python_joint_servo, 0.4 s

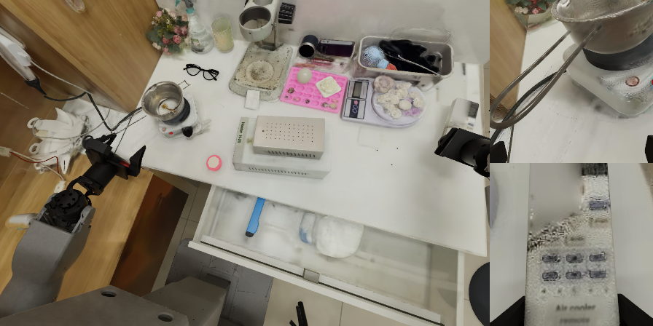R joints -33 -71 46 81 -94 -38 -22, 652 -595 53, 57 -12 -82, -23 -97 -1, 57. L joints -29 15 0 -132 -5 35 1, 452 249 92, 93 0 -36, -12 -95 -30, 89. Camera 323 -211 613, 27 20 -94, 27 -95 -13
right.servo_j([-0.571, -1.232, 0.800, 1.411, -1.644, -0.662, -0.381])
right.gripper.move(0.057)
left.servo_j([-0.504, 0.266, -0.002, -2.309, -0.090, 0.606, 0.009])
left.gripper.move(0.089)

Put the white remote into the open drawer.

right.servo_j([-0.461, -1.402, 0.801, 1.573, -1.737, -0.572, -0.367])
right.gripper.move(0.016)
